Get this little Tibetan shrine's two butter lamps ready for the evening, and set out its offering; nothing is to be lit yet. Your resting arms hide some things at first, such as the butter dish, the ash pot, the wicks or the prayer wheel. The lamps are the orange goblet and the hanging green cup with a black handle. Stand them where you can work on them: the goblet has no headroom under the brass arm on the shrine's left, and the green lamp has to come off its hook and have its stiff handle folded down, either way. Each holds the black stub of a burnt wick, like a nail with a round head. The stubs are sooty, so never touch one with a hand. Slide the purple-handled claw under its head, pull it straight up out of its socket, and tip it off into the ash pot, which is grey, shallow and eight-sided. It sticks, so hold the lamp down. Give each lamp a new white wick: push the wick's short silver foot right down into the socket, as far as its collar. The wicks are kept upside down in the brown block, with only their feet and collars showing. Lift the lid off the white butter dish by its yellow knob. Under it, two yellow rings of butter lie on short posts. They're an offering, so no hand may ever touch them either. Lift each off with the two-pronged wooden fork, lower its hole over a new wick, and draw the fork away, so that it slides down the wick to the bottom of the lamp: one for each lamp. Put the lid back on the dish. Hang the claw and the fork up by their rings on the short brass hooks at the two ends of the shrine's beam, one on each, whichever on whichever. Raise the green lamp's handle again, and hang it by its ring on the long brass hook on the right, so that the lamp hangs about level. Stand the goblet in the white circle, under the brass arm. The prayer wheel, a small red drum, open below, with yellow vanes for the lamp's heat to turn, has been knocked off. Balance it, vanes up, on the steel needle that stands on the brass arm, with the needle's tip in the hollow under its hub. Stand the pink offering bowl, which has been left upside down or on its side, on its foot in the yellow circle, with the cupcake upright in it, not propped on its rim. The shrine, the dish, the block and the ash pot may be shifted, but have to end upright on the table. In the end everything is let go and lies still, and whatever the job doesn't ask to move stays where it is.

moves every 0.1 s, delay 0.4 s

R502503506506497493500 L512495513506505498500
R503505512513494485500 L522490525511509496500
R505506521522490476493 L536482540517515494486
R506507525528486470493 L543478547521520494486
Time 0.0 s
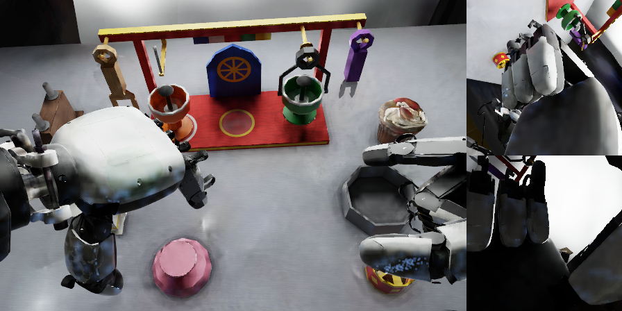C555 R528578292408479533474470408096 L473592291545579459567500574095

R505507526530485467486 L548476552523523496477
R505507526531485466488 L550476552522525499483
R504506524530485467484 L551476554520524504475
R503507522530485467489 L551476556519522508482
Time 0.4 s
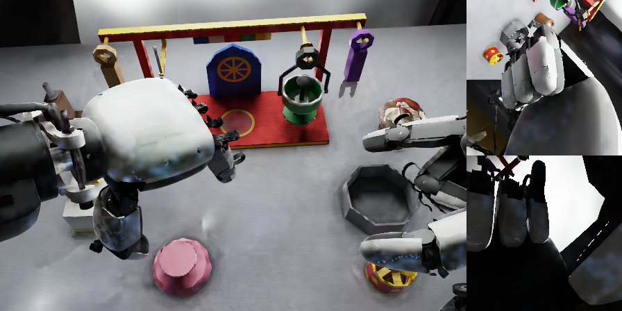C555 R529581296402501520480498402094 L482588300542584465578486560089

R503508521530484466485 L552479558517518512483
R502508520529484466489 L553482558514514515490
R503509520529485465484 L545491549509508514495
R503509520529485465488 L537499539505503512500
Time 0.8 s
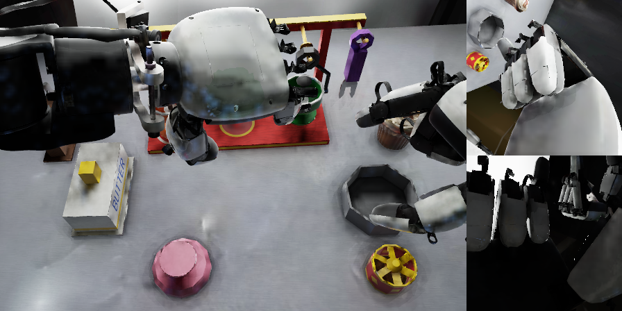C555 R532584306411544510512543411077 L499580319528594478595478524062

R502510520529484466484 L522504524502501506500
R502511521529484465488 L510506513
R503512522529485465487 L501505505
R503512522528485465491 L496504505
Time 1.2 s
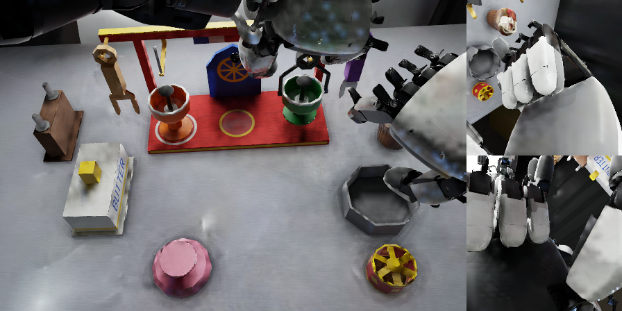C555 R535586314440578520556558441059 L515576338505600492600496506049

R504513522526486467495 L496502503
R504512522524488470500 L496501503
R503511518517491478500 L497501502
R502509513511494485500 L497501502
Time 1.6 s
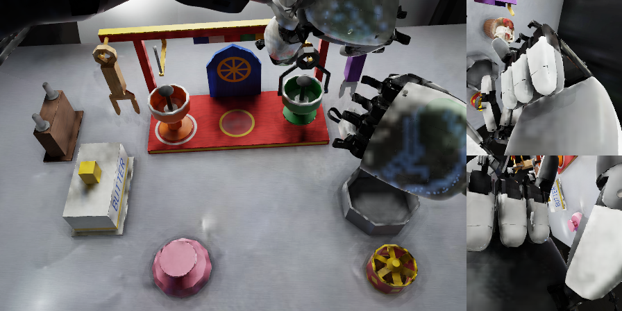C555 R537590323476585547590538479042 L519577342502600493600499504049

R500505507506497493500 L497501502
R499503503 L498500502
R498502500
R498501499
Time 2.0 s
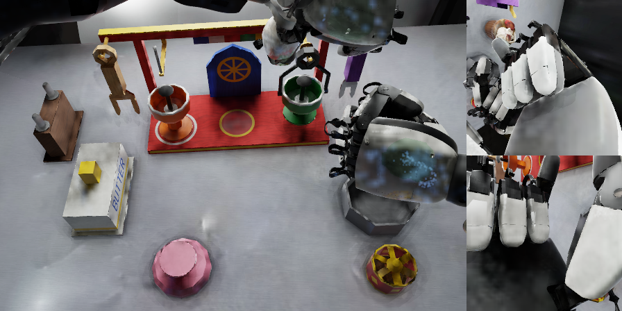C555 R539593330498571570600502501039 L519578343501600493600499504049

R499501499
hold
L499506504
L497513509500499501500
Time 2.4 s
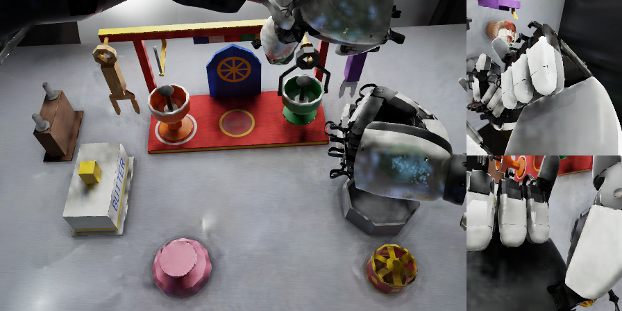C555 R539594331499570572600500502039 L519578343501600493600499505049

L497518512
L500519511
L502515508
L501511505
L502506502500500500462
L502503500500500500462
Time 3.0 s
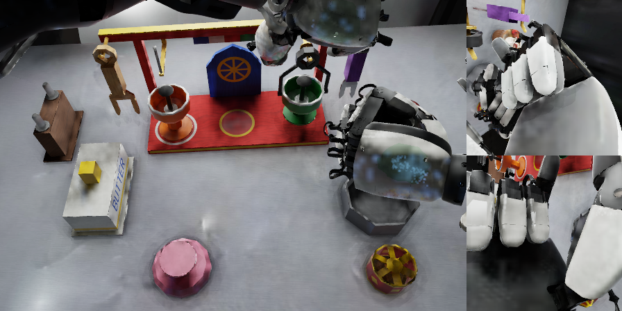C555 R539594331499570572600500502039 L517583348501600494600499506049

L502501499500501500473
L501501500500501500486
L500500500500500500486
L500500500500500500486
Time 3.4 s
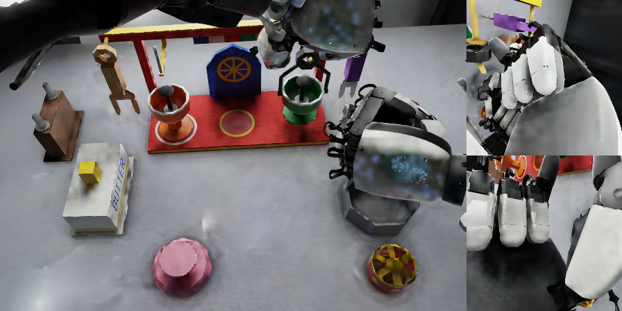C555 R539594331498570572600500502039 L518585349501600493600499506027

hold
L500497498
L500494495
L501494489
